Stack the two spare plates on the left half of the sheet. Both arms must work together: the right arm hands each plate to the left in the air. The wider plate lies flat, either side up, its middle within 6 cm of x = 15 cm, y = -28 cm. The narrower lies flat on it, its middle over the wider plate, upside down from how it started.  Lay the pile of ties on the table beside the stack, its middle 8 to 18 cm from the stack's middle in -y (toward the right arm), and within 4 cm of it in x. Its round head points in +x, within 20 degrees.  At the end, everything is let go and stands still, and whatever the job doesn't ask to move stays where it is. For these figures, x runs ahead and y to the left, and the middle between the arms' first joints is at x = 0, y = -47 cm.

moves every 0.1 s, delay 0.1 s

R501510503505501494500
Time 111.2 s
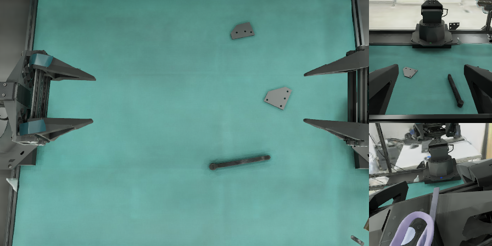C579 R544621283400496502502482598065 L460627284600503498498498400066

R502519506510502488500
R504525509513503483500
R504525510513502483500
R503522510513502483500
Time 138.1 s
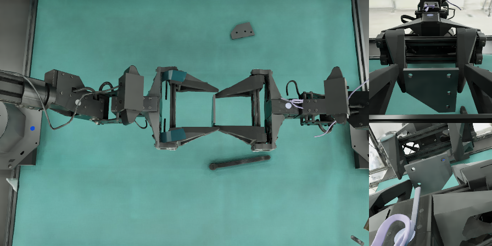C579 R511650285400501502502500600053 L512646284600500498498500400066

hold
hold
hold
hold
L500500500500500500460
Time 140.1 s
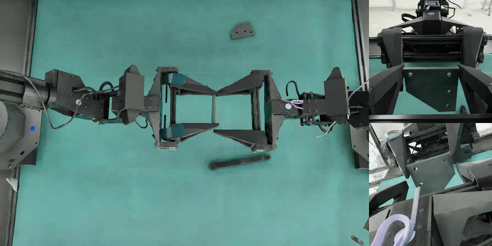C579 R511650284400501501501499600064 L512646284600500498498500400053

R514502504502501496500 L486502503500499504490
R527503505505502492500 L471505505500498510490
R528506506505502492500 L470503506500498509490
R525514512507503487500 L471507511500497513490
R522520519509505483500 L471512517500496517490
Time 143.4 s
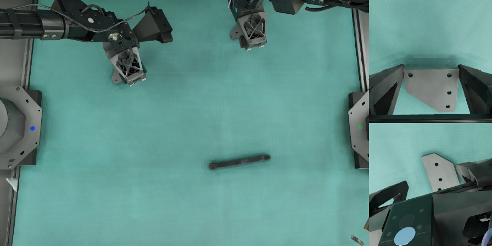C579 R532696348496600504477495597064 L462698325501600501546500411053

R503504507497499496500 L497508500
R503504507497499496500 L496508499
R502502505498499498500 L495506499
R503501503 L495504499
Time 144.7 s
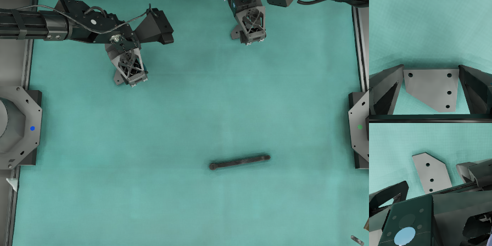C579 R533697350500600500476500597064 L462700325502600501546500411053

L495504499
L495504499
R501507500500502499500 L495504499499500501514
R501513501500505500500 L495504499499500501514
R501513501500504500500 L495504498499500501511
R501509500 L495504497
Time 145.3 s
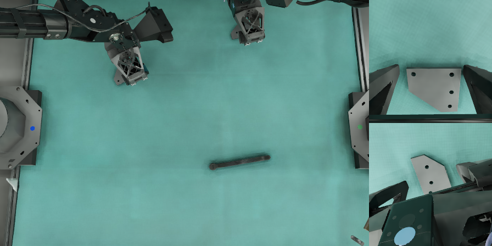C579 R533699351499600501478499598064 L462700326502600501547500412065

R502506499 L495495496
R503505498 L496488496
R503505497 L495483497
R504505497 L498481498
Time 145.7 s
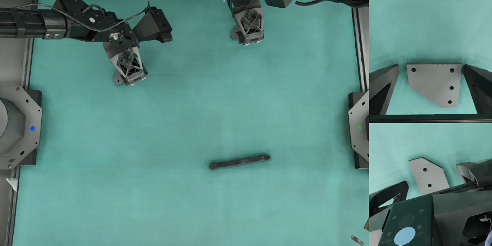C579 R533700351499600501479499598064 L461698325500600500547500412065

R503504498 L501481499
R502502499 L501483500
R501502499 L502484500
R501502499 L501485500
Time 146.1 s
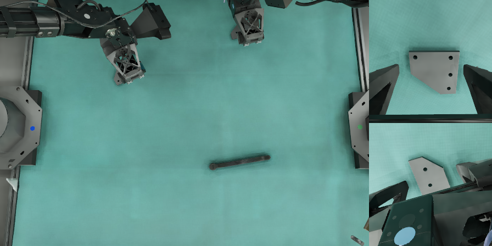C579 R533700351499600501479499598064 L460694325500600500547500412065

R501502498 L502486500
R501502499 L501486500
R501502499 L502489500
R501502499 L501492500
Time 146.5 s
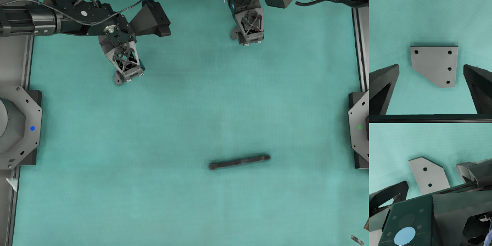C579 R533700351499600501479499598064 L460692325500600500547500412065

R501502498 L501493500
L501493500
R501502499 L501494499
R501502498 L502494500
R501503499 L501496500
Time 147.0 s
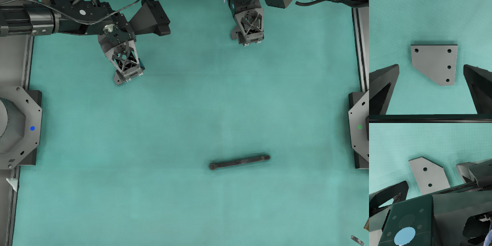C579 R533700351499600501479499598064 L460691325500600500547500412065

R502502499 L501497500
R501502499
R501502499
hold
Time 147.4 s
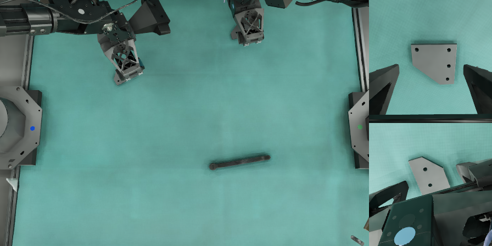C579 R533700351499600501479499598064 L461690325501600500547500412065

R501502499
R501502499
R501502499
R501502499
R501502499500500499460
R501502499499500499460
R501502500500499499460
R501502500500499499463
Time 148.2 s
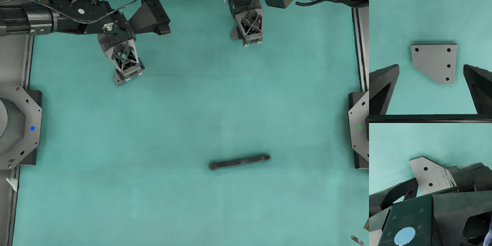C579 R533700350500600500480500598037 L461690325501600500547500412065

R500503500500499499463
R501502500500499499463
R501503500
R501502500
R501502500
R501502500
R501502500
R501502500
R501502500
R501502500
R501502499
R500502500
R500502500
R501502500
R501502499
R500502500
R500487499502501502490 L504495494503502495500
R499472499505503505490 L508491488505505490500
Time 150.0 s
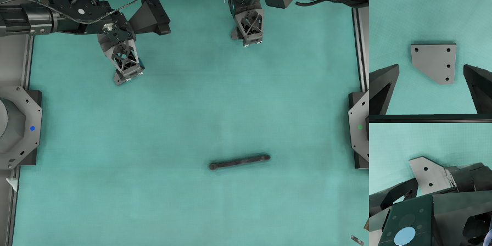C579 R534700350500600500480500598037 L461689325502600501546500411065

R498466499505503506490 L508491486505506490500
R493459495509504512490 L508490484506506489500
R491456490512505516490 L509488483506507487500
R487455481513504520490 L511485480507507484500
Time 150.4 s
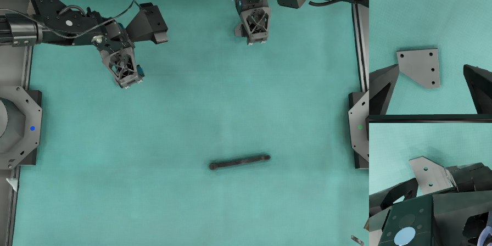C579 R534691349491599509488490599037 L466684319518598507539500408065

R484458474513503521490 L512485479507507483500
R483463470511502522490 L512485479506508483500
R484467468510501522490 L512486479506508483500
R485471467508500523490 L512486480505507482500
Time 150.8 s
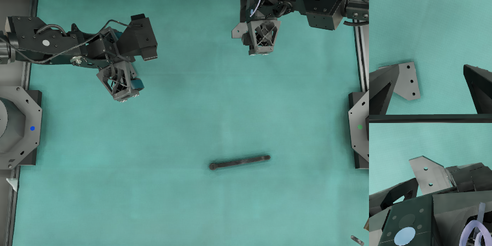C579 R530680339469592522496475597037 L471678312540591512529500404065

R483472466508499524490 L512486479505507482500
R484474465506499524490 L512486479504507482500
R483475464505498524490 L512486478504508482500
R484475464503497524490 L512487478504507482500
